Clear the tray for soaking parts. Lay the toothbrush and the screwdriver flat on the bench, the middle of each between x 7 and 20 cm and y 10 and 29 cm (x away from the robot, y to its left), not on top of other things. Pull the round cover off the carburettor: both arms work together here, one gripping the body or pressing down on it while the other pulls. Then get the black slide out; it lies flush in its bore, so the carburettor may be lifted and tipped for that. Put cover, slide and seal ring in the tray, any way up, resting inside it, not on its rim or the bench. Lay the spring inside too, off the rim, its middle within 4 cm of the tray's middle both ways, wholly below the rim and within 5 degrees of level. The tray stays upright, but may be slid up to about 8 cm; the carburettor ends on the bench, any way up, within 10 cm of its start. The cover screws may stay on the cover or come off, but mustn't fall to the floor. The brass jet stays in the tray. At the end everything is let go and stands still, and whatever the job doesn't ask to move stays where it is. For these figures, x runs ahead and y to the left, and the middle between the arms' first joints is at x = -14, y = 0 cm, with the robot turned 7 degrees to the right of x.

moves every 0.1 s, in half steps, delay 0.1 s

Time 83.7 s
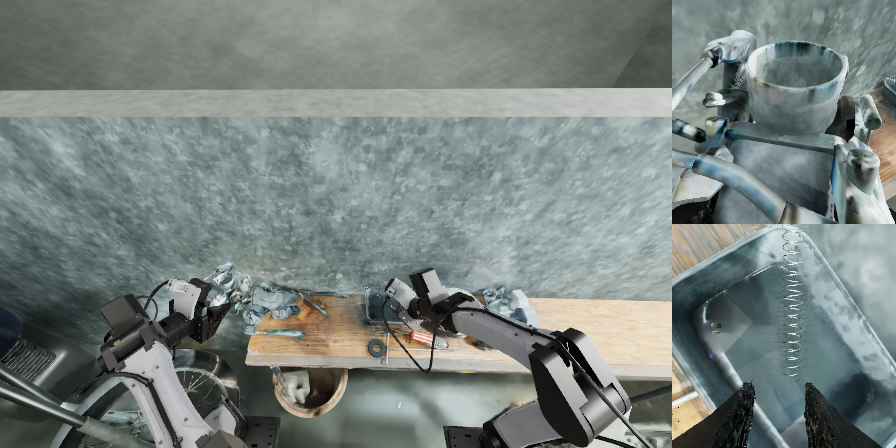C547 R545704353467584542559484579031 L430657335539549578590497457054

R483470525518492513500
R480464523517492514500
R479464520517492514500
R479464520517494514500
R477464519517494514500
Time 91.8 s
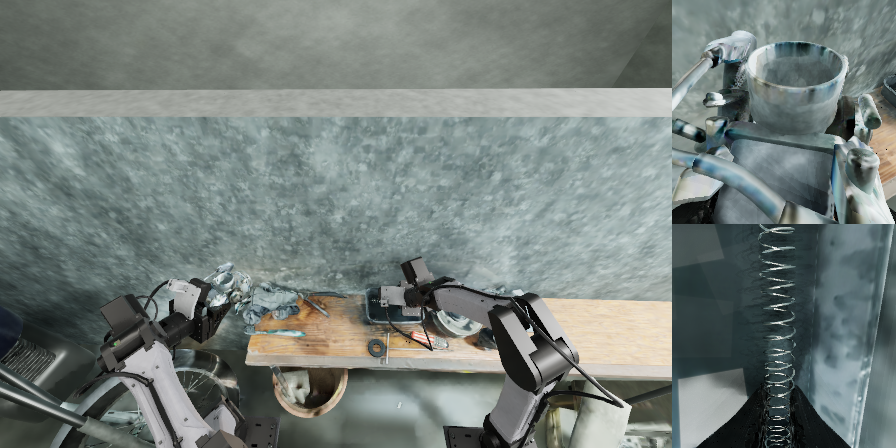C547 R550715365482590540502460592014 L430657335539549578590497457054

R502504501
hold
hold
hold
hold
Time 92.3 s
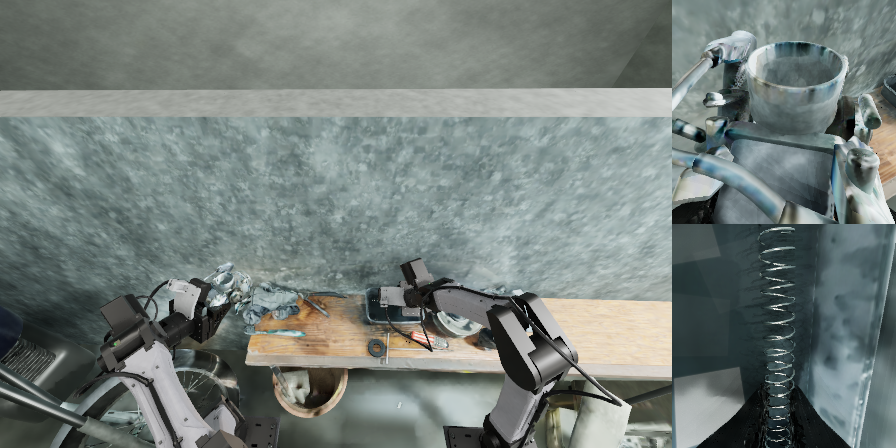C547 R550715366483590541501459591014 L430657335539549578590497457054

R500500500499500502514
R500500500499500502512
R507466483509500505507
R514434467516500509500
R511408441516504516500
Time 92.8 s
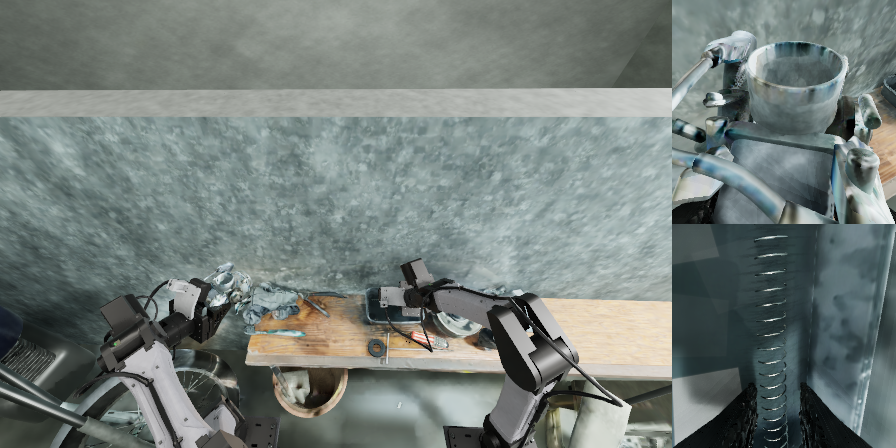C547 R551715363482589542502458591026 L430657335539549578590497457054

R501386434514508524500
R479390416500516537500
R468414387480524546500
R456450364465526554540
R451470357456528557540
